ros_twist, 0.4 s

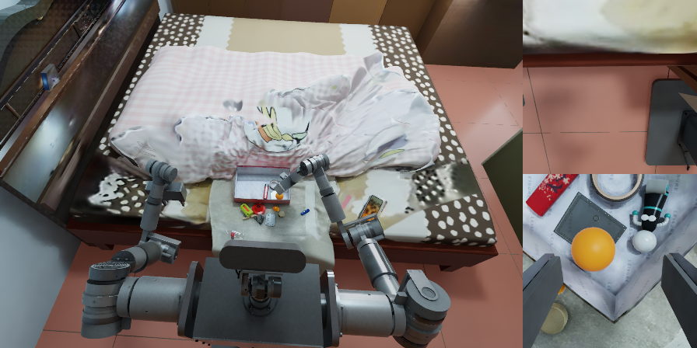R 587 -88 122, 27 19 -94, 67 -75 4, 46. L 460 423 124, 1 -2 -100, 0 -100 2, 80. Camera -112 5 1263, 56 2 -83, 6 -100 2

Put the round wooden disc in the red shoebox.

right_twist: {linear: {x: -0.074, y: -0.006, z: 0.056}, angular: {x: -0.15, y: 0.22, z: 0.23}}
right_gripper: {position: 0.046}
left_twist: {linear: {x: 0.000, y: 0.000, z: 0.000}, angular: {x: 0.00, y: 0.00, z: 0.00}}
left_gripper: {position: 0.080}
